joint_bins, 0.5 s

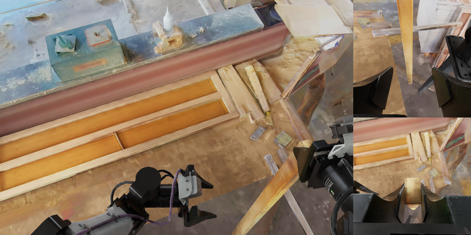R joints -29 52 69 -45 -36 -16, 261 -271 338, 91 17 -38, 17 -99 -3, 25. L joints -38 92 27 52 49 3, 202 -94 124, 3 -99 -14, -99 -4 11, 75. Camera 51 -14 882, 47 1 -88, 0 -100 -1

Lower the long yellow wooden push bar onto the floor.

107 118 74 160 105 110 0 127 129 128 129 127 127 219
